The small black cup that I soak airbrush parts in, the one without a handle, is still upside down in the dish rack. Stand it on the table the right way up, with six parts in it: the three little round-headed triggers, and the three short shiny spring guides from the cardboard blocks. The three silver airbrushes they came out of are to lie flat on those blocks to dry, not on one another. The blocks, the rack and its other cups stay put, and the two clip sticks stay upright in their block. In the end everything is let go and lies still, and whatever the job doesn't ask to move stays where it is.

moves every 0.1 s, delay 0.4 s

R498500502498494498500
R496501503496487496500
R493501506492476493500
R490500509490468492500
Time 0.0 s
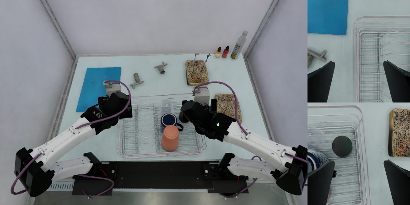C559 R546694354508555583599488498086 L454698359494564576600501507086

R486499510489460490500
R481497510488455490500
R477493511489451491500
R474489513489450492500
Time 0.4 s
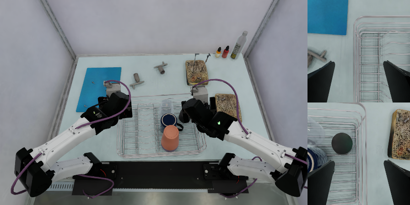C559 R546695355502560580598484510086 L454698359494564576600501507086

R475489511489449492500
R476491508488449491500
R479493506488449491500
R482494504487450491500
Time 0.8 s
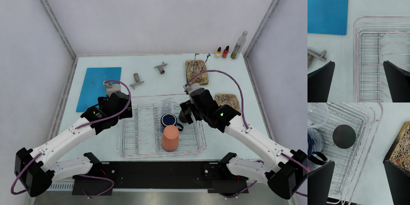C559 R545698358483573566587479546086 L454698359494564576600501507086

R485494502487450491500
R487495500486450491500
R490496497486451491500
R493498494485452491500
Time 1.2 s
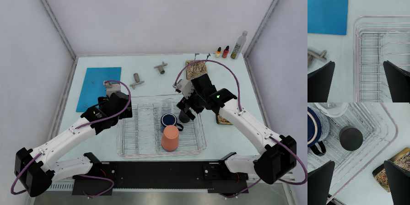C559 R540698362467584544557481580086 L454698359494564576600501507086

R494504494487460493500
R493510496489467495500
R495516494492478499500
R495517495495486501500
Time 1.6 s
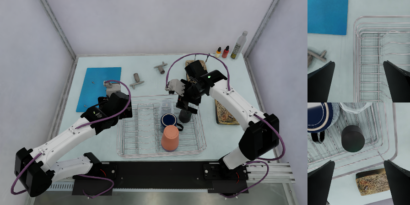C559 R535699366464593512510491599086 L454698359494564576600501507086

R495509495497492503500
R496505495498495503500
R495502496498497503500
R495501496498498503500
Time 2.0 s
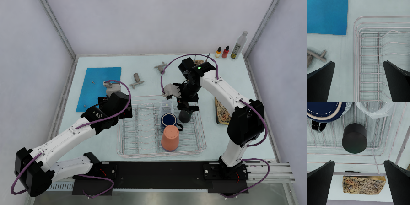C559 R535703366469595496487500599086 L454698359494564576600501507086

R495501495498498503500
R495501495497498503500
R496501495498498503500
R497500497498499502500
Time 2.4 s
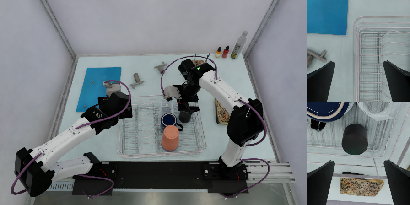C559 R535705366470595495483500599086 L454698359494564576600501507086

R498500497
hold
hold
hold
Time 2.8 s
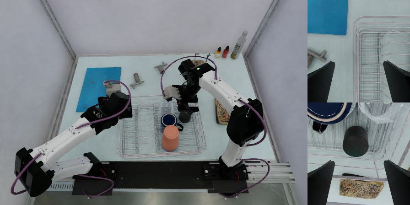C559 R534705365467594493482501598086 L454698359494564576600501507086

hold
R500499498500498502500
R499499494499495505500
R498498493499494506500
